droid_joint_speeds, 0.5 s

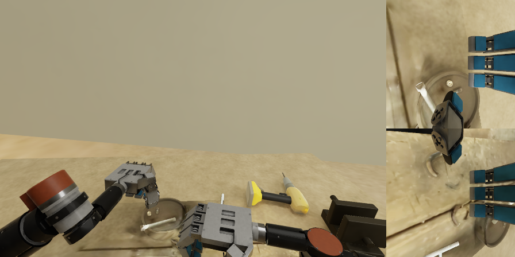R joints 152 -78 9 81 -30 9 -96, 438 -33 42, 7 6 -100, -72 -68 -9, 30, tips -99 -65 136, -97 -108 134, -71 -124 130, -45 -139 126. L joints -150 -83 -34 97 11 -72 126, 633 155 80, -3 0 -100, 92 40 -2, 22, tips -99 69 133, -92 104 129, -65 117 125, -37 128 117. Torso joints 515. Base. Camera 113 0 547, 94 0 -35, 0 -100 0

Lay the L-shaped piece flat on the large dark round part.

[0.14, 0.09, -0.01, -0.22, -0.07, 0.59, 0.22, 0.78, 0.000, 0.000, 0.000, 0.000, 0.000, 0.000, 0.000, 0.000, 0.000, 0.000, 0.000, 0.000, 0.00, 0.00, 0.00, 0.00, 0.00, 0.00, 0.00, 0.83, 0.000, 0.000, 0.000, 0.000, 0.000, 0.000, 0.000, 0.000, 0.000, 0.000, 0.000, 0.000, 0.000, 0.000, 0.000, 0.000]
